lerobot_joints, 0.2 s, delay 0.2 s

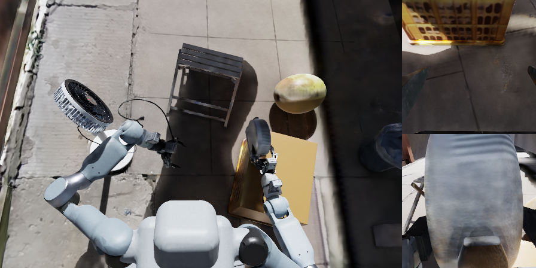R joints -119 40 54 130 50 6 11, 431 -349 474, 98 9 -16, 9 -100 -1, 77. L joints 13 -41 28 -99 -26 20 70, 386 10 401, -19 -73 -65, -97 24 0, 101. Camera 11 5 1749, 34 -6 -94, -2 -100 5
{"right_j1.pos": -119.3, "right_j2.pos": 39.6, "right_j3.pos": 54.0, "right_j4.pos": 129.5, "right_j5.pos": 50.0, "right_j6.pos": 6.2, "right_j7.pos": 11.3, "right_grip.pos": 76, "left_j1.pos": 13.1, "left_j2.pos": -41.5, "left_j3.pos": 28.2, "left_j4.pos": -98.6, "left_j5.pos": -26.3, "left_j6.pos": 20.1, "left_j7.pos": 69.8, "left_grip.pos": 99}

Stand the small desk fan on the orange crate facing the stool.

{"right_j1.pos": -109.5, "right_j2.pos": 44.8, "right_j3.pos": 46.8, "right_j4.pos": 130.6, "right_j5.pos": 46.5, "right_j6.pos": 1.8, "right_j7.pos": 32.6, "right_grip.pos": 36, "left_j1.pos": 12.1, "left_j2.pos": -41.1, "left_j3.pos": 29.5, "left_j4.pos": -98.6, "left_j5.pos": -26.8, "left_j6.pos": 20.0, "left_j7.pos": 69.3, "left_grip.pos": 100}
